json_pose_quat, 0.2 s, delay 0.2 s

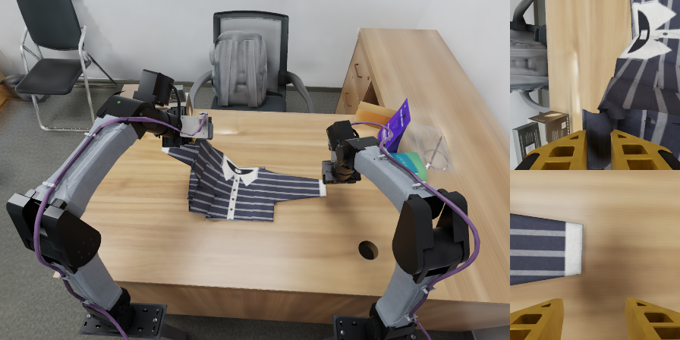R 413 -252 113, 33 -9 -94, 3 -99 11, 37. L 440 181 266, 53 -31 -79, -83 -2 -55, 11. Camera -72 -22 818, 58 3 -81, 6 -100 0
{"right": {"position": [0.413, -0.252, 0.113], "rotation": [0.053, 0.985, 0.026, 0.164], "gripper": 0.037}, "left": {"position": [0.440, 0.181, 0.266], "rotation": [0.094, -0.643, 0.693, -0.313], "gripper": 0.011}}

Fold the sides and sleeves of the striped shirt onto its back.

{"right": {"position": [0.445, -0.228, 0.100], "rotation": [0.040, 0.924, 0.357, 0.133]}, "left": {"position": [0.441, 0.181, 0.264], "rotation": [0.093, -0.644, 0.693, -0.311], "gripper": 0.000}}
